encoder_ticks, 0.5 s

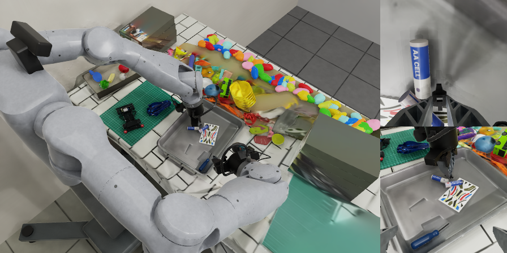R joints -14 0 -17 -83 58 -15 59, 357 -353 188, 34 72 -60, 91 -43 -1, 78. L joints 13 -109 46 -34 60 -47 0, 473 -141 27, 11 -15 -98, 76 65 -1, 11. Camera -79 -604 1050, 41 39 -82, 69 -73 0
1887,2047,1851,1103,2709,1878,2715,78,2192,807,2569,1659,2726,1514,2052,11

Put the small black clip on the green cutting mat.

1887,2047,1851,1103,2709,1878,2715,78,1960,1013,2567,1284,2805,1574,2112,0
